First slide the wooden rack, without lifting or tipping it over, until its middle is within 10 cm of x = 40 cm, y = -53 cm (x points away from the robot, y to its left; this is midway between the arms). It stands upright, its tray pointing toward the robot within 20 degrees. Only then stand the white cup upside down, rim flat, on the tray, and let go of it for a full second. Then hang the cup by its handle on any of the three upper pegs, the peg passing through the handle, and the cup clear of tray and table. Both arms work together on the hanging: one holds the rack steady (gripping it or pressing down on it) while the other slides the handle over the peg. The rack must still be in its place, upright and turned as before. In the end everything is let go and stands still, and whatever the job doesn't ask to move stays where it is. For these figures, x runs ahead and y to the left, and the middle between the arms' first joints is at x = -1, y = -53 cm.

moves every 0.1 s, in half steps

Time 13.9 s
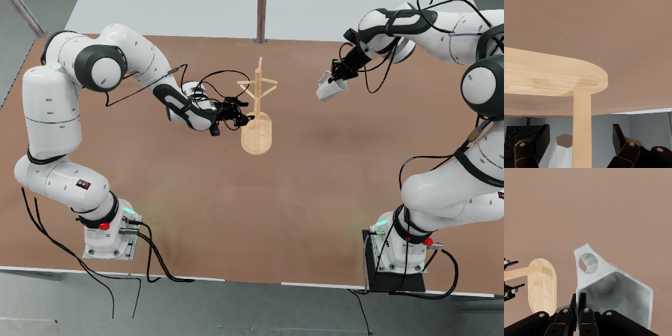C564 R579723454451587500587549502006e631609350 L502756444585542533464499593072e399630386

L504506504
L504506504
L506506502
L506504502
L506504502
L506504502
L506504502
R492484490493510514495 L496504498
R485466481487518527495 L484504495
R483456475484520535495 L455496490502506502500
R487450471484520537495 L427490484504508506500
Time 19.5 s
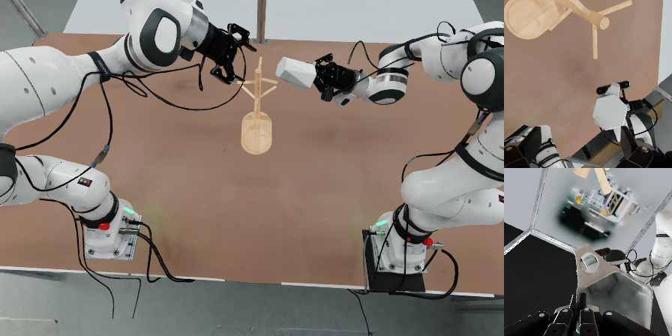C564 R542673426410456497483541410006e635612357 L501658410568572514539448576087e377604312

R464496502477488529495 L551446513512510509500
R462500504477488527495 L559460523508510508500
R466502506481490523495 L560476529504510506500
R471504511483490519495 L556490531502508504500
R475504513485492517495 L550496532500508502500
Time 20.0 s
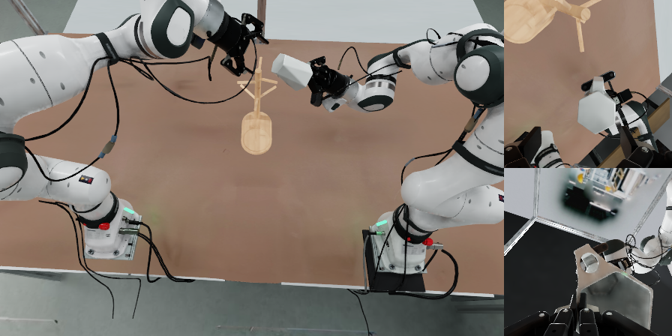C564 R538669423418443497483530406006e635616363 L509653411565575515545447571087e381603317

R479506515489492513495 L541494526500506500500
R481508515491494510495 L535496522
R481510515493494510495 L531498518
R483510515493496510495 L529500517
R483510513492496508495 L527500517
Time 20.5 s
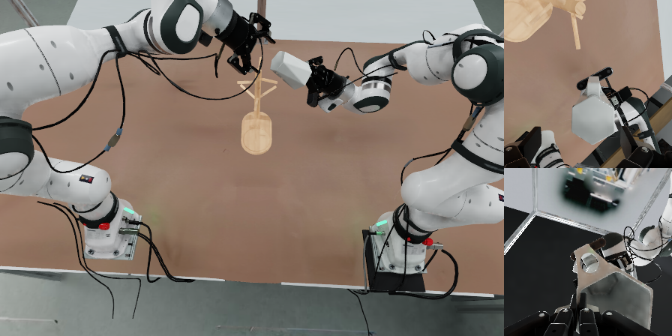C564 R537668423421439497484526405006e635617365 L513654413564576513547448571087e383603323

R485512515494498506495 L523498517
R487514515494498506495 L519494517
R489514515496500504495 L515492515
R489514513 L513492515
R491514512498500504495 L513492513
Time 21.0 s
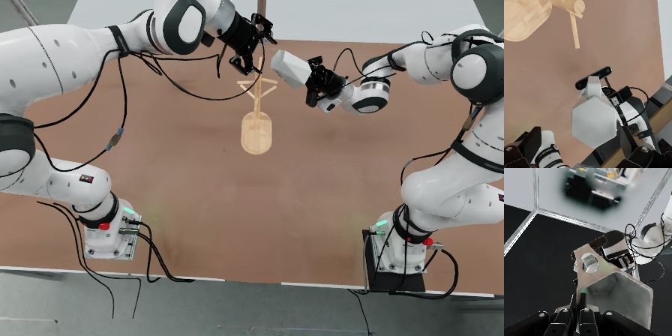C564 R536667423422438497483525405006e635617366 L514655413564576513547448571087e383603325

R491514510500500502495 L513492513
R493512510 L511492511
R492512508 L508496510
R492512508 L504498506
R492514506
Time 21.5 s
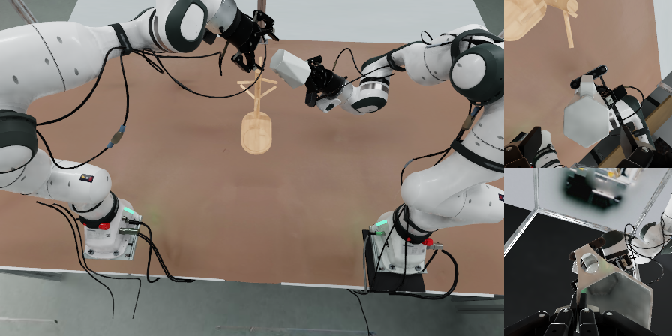C564 R536668424422437497483525405006e635618366 L515654415565575513547447571087e384603326

R494514506
R494512506
R498510504
R500504500
hold
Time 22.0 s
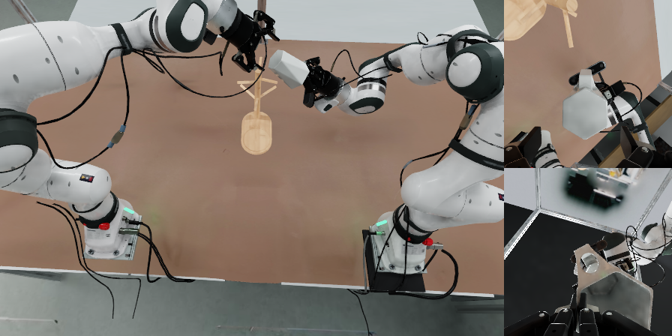C564 R535669425423437498482525405006e634620369 L516654415565575513547447571087e384603326

R500498496
R500496494
R500498494
R500498494
R500498494
R500498494
R500498494
R500498494
R502498496
R502498496
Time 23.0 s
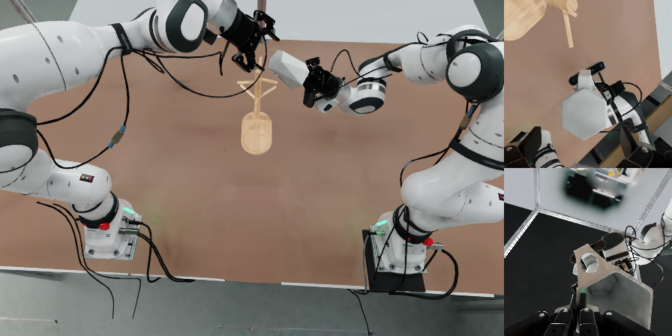C564 R535670425423437497483525405006e634620369 L516654415565575513547447571087e384603326

R502496498
hold
hold
hold
hold
hold
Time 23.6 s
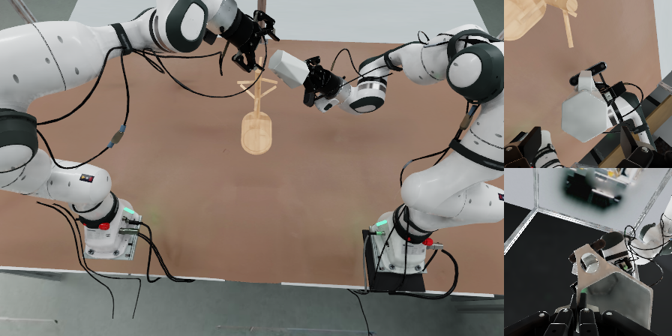C564 R535669425422437497483526405006e634619368 L516654415565575513547447570087e384603326

R502504500
R502504500
R502504500
R502504498
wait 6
L506504502
L510508505
L523522511500500502500
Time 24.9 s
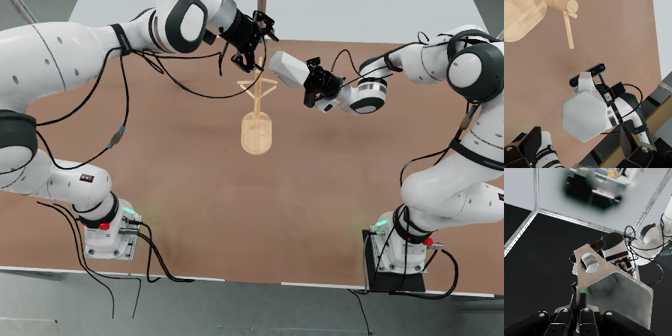C564 R535669424422437497483525405006e634619368 L515654415565575514547446570087e384603327

L537534516498500504500
L551548517
L565554521492500500500
L571554520492500496500
L571550522490500495500
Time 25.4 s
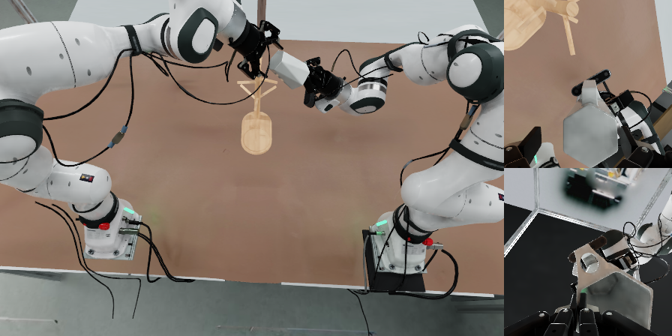C564 R535669424422437497483525405006e634619368 L519663416562577516550446568087e386603332

L565534519490500495500
L557522515490498495500
L547506512492498492460
L538496508492498492460
L532492504492498494460
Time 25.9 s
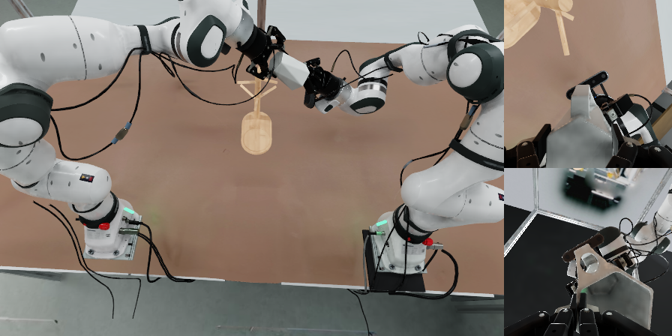C564 R535670424422438497483525405006e634619368 L524667419562577516549446568069e387604340

R500496504 L528500497490500497460
R500496504 L528500497490500497460
R500496504 L528500497490500497460
R498496504 L528500497490500497460
R496496502 L526502495490500497490
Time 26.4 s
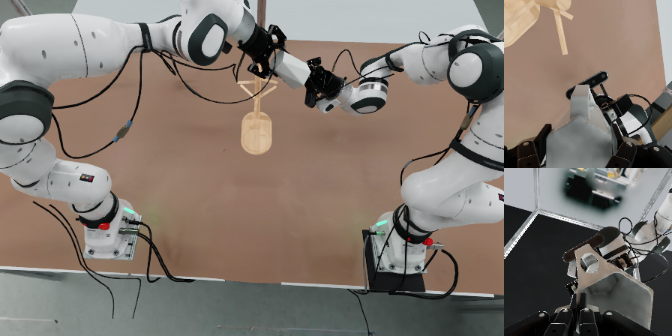C564 R536670425422438498483525405006e635619368 L525667420562577515548447569068e388604341

R494496498 L522502493492502496490
R490496497 L517502489494502496490
R486496495 L515500487
R486494493504500502525 L513500487
R484494493504500502525 L513500487
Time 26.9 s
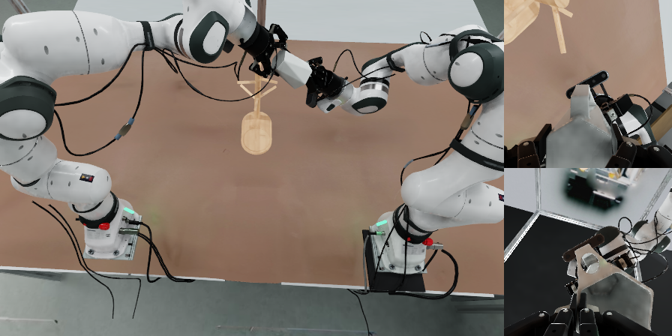C564 R537670425422437498483524404012e635619368 L526667420563577514548448570068e388604343

R484494493504500502524 L513500487
R490498499502502502513 L504498498
R496504506 L493494510
R502506510 L489492515
R504508510 L489492513
